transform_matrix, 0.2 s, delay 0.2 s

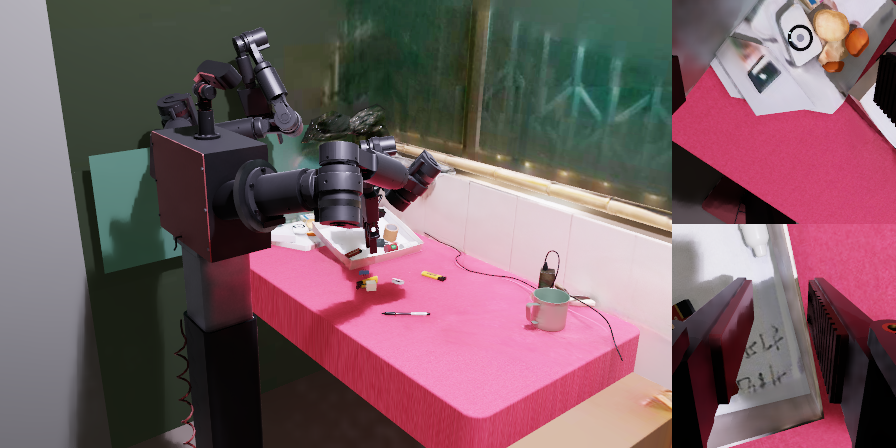R 513 57 73, 22 14 -97, -30 -93 -20, 28. L 377 467 358, 30 3 -95, 62 -76 17, 86. Camera -724 -1443 861, 55 76 -34, 81 -59 0
right matrix: 0.927 -0.304 0.219 0.513 -0.338 -0.931 0.140 0.057 0.161 -0.204 -0.966 0.073; gripper: 0.028
left matrix: 0.724 0.623 0.297 0.377 0.644 -0.764 0.033 0.467 0.247 0.168 -0.954 0.358; gripper: 0.086

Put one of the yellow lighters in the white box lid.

right matrix: 1.000 -0.022 0.016 0.440 -0.022 -1.000 0.006 -0.046 0.015 -0.006 -1.000 0.066
left matrix: 0.725 0.622 0.297 0.377 0.643 -0.765 0.033 0.470 0.247 0.167 -0.954 0.358
